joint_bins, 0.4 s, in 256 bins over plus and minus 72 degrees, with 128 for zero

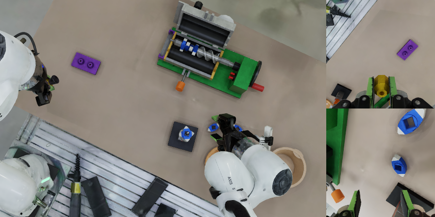R joints 24 -9 13 -149 65 160 36, 425 -102 81, 26 51 -82, -77 -40 -49, 58. L joints 0 -44 -6 -129 -4 85 -139, 303 356 344, 0 0 -100, 72 70 0, 23. Camera 275 16 1325, 10 5 -99, 44 -90 0

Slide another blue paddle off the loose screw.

119 122 121 147 99 78 160 170 128 128 128 128 128 128 128 0
